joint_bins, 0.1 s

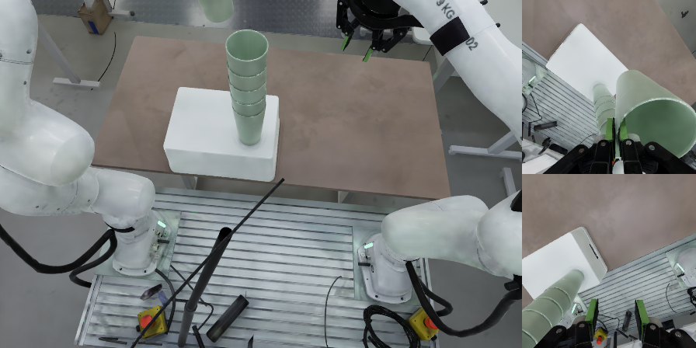R joints 19 -29 14 -98 9 74 63, 270 -154 480, 3 7 -100, -45 -89 -8, 43. L joints -4 -20 -16 -70 -12 65 -74, 316 196 604, 18 -18 -97, 73 -63 25, 4. Camera -270 2 974, 43 3 -90, 10 -100 2

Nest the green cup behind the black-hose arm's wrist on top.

128 128 128 128 128 128 128 129 128 129 127 132 128 126 126 1
